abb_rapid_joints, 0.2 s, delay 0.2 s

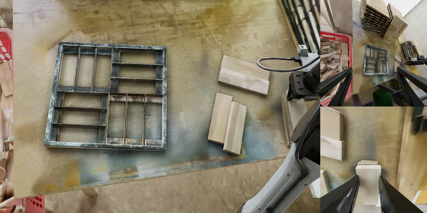R joints -32 127 103 -66 0 -31, 363 -458 51, 0 0 -100, -2 -100 0, 44. L joints 41 78 97 -82 46 16, 279 309 353, 70 -35 -62, 1 -87 50, 98. Camera -2 4 852, 38 -9 -92, -3 -100 8
T_ROB_R: MoveAbsJ [-32.2,127.1,103.0,-65.7,0.0,-30.7], vmax, fine, tool0;
T_ROB_R: g_MoveTo 43.5;
T_ROB_L: MoveAbsJ [40.8,78.1,97.0,-82.2,46.2,16.1], vmax, fine, tool0;
T_ROB_L: g_MoveTo 98.2;

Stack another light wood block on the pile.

T_ROB_R: MoveAbsJ [-32.0,127.2,101.6,-65.2,0.1,-30.5], vmax, fine, tool0;
T_ROB_R: g_MoveTo 2.2;
